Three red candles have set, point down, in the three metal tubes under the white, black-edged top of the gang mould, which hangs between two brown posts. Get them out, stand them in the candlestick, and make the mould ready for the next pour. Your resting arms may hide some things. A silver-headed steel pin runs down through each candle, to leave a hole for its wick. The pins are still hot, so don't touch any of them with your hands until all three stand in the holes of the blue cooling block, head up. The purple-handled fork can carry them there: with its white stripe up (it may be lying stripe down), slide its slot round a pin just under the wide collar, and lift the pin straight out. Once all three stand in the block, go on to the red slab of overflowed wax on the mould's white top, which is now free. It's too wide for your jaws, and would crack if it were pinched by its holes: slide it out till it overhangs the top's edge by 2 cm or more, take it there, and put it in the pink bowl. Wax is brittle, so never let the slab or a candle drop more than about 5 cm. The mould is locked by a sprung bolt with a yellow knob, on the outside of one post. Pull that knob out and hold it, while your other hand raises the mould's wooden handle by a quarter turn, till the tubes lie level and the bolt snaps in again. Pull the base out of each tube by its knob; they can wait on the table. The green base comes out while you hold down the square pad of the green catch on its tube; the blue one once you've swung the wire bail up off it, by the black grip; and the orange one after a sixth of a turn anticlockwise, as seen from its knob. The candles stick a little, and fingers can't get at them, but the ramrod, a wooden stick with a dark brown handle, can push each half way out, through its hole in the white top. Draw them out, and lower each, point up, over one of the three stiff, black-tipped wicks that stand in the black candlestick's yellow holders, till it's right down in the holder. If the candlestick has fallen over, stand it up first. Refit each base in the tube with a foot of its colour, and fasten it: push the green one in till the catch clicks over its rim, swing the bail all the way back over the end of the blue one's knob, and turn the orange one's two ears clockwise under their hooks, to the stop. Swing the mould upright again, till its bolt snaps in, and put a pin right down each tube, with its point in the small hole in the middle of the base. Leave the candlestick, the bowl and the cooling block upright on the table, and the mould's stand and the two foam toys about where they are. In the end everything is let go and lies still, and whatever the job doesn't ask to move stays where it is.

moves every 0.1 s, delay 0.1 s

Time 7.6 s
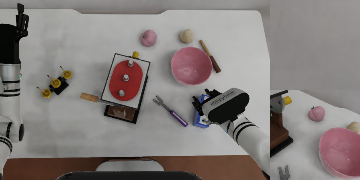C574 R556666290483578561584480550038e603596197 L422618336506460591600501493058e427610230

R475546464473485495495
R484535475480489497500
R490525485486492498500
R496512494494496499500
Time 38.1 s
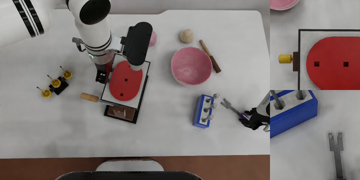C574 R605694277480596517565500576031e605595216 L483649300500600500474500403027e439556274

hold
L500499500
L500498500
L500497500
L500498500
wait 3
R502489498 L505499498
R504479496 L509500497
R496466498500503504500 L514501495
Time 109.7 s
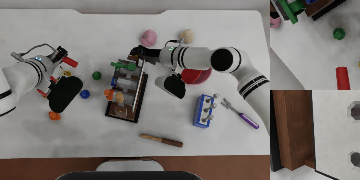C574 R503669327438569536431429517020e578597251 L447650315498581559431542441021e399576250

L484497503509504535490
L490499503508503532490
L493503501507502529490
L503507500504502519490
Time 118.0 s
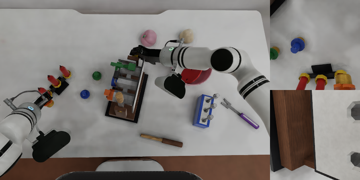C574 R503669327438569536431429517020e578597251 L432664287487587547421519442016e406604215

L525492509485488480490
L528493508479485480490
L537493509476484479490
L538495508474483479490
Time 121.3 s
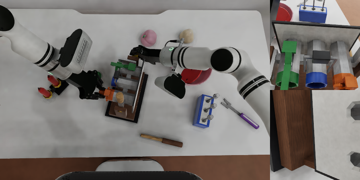C574 R503669327438569536431429517020e578597251 L479661289555582483476495403016e426596252

L503500500526498492490
L503500501527499492490
L503500501527498493490e491520435
L503499501526497492490e493514434
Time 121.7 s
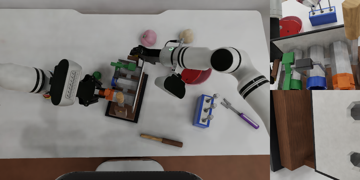C574 R503669327438569536431429517020e578597251 L479661290562578513477533408016e422608229

L501499500525498492490
L501499500522497493490
L501499500518497494490
L501499499515497494490e497496466
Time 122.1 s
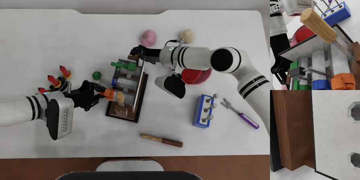C574 R503669327438569537431429516020e578597251 L479660291568562539482565427016e422612207

L501499499511497495490e490493475
L500500500509498496490
L501500500505499498490
hold
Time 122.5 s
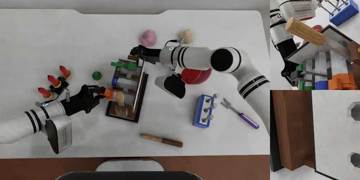C574 R503669327438569537431429516020e578597251 L480660291570551549487577438016e422611198

hold
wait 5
L501499500504500499490
L501499501507500498490
L500500500500500500490
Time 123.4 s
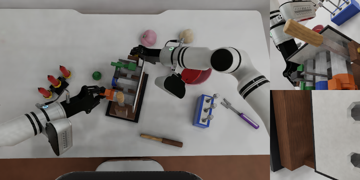C574 R503669327438569537431429516020e578597251 L480660291570549552488580441017e423611196

L500500500500500500490
L500499500503501501490
hold
hold
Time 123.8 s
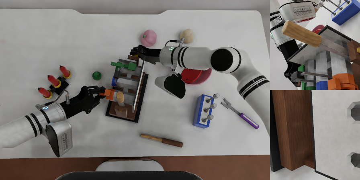C574 R503669327438569537431429517020e578597251 L479660291570548553488581443017e423611196

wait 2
L501500500500500500514
L501500500500500500508
L500500500500500500506e492498501
Le492497501
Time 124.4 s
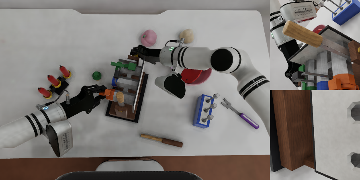C574 R503669327438569537431429517020e578597251 L480660291570548553488581443024e423611195

L489498498
L481495497
L478495502505503507500
L480496506510505514500e479491500
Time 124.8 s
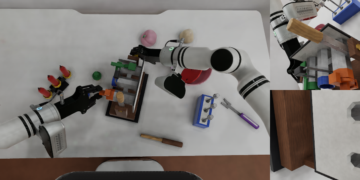C574 R503669327438569537431429517020e578597251 L476659291570547553488581443024e420609195

L487496517516511525500e476491511
L490499524520516534500
L494499529523520539500
L496502528523521540500
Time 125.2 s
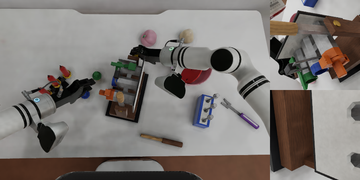C574 R503669327438569537431429517020e578598251 L469659298557561555447578468024e413607200

L498506526524521540500
L499512522524521539500
L502522516523520536506e508504505
L503529512522519534506e510505498
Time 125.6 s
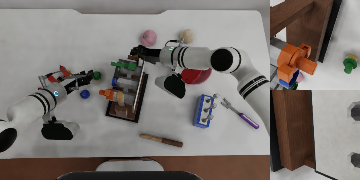C574 R503669327438569537431429517020e578598251 L466664308535569564408537511025e414609207

L502529505516515525505
L504525499510510516500
L504515497505506507500
L506506496
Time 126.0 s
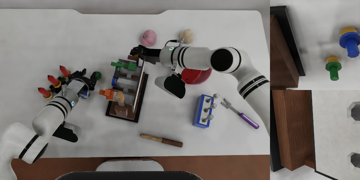C574 R503669327438569537431429517020e578598251 L465673311524565572405501531029e419611205

L504500499
L503501498
L503501498
L503501498
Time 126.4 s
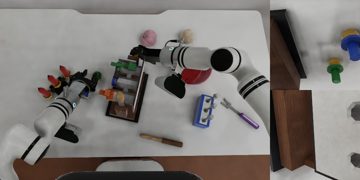C574 R503669327438569537431429517020e578598251 L466674310525564573405500533029e419611205

L502501499
hold
hold
hold
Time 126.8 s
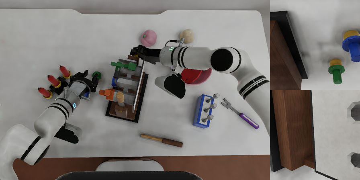C574 R503669327438569537431429517020e578598251 L466675310526564572406500533029e419611205

L503508504
L505516508
L507522511
L507525514
L506521511
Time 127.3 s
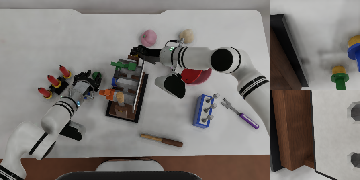C574 R503669327438569537431429517020e578598251 L468682313526564572406500534029e422612208

L505515509
L503508505500499500470e500500510
L502502502500499500470e496499507
L501499501501502501482
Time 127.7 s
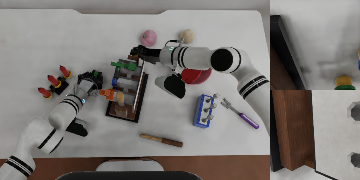C574 R503669327438569537431429517020e578598251 L470687316525564572405501532018e425613213

L498500501500500500484
L499500501500500500484
L500500500500500500484
L500490499499499499490
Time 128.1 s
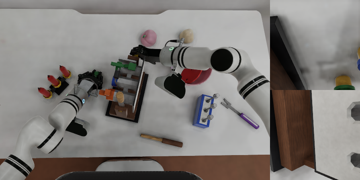C574 R503669327438569537431429517020e578598251 L469687316526564572406500533017e423612214

L499480499
L493466491491494489490
L485460483482489481490
L481457482477485479490
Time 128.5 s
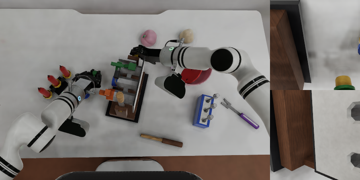C574 R503669327438569537431429517020e578598251 L469680314527567569405510528017e418610214

L481459483473482479490
L490466487471480479490e470469535
L494472493471479479490e479471537
L500480501470479479490
